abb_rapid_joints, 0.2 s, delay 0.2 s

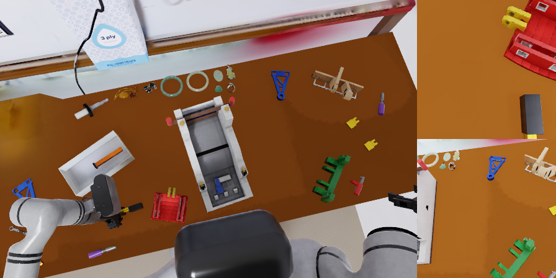R joints -43 71 -15 -112 -65 -120 167, 83 -411 293, 38 20 -90, 5 -98 -20, 64. L joints -3 -92 101 101 121 89 -115, 207 247 14, -2 -29 -96, -99 -10 6, 10. Camera 118 7 975, 25 -6 -97, -22 -97 0
T_ROB_R: MoveAbsJ [-42.9,70.7,-14.9,-111.7,-65.3,-119.5,167.0], vmax, fine, tool0;
T_ROB_R: g_MoveTo 64.2;
T_ROB_L: MoveAbsJ [-3.4,-92.1,100.7,100.9,121.0,89.4,-115.3], vmax, fine, tool0;
T_ROB_L: g_MoveTo 10.0;

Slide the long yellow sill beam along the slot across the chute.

T_ROB_R: MoveAbsJ [-38.7,68.7,-21.9,-117.7,-63.8,-115.8,161.4], vmax, fine, tool0;
T_ROB_R: g_MoveTo 35.0;
T_ROB_L: MoveAbsJ [-4.3,-91.3,98.0,104.8,117.5,93.7,-122.0], vmax, fine, tool0;
T_ROB_L: g_MoveTo 0.0;
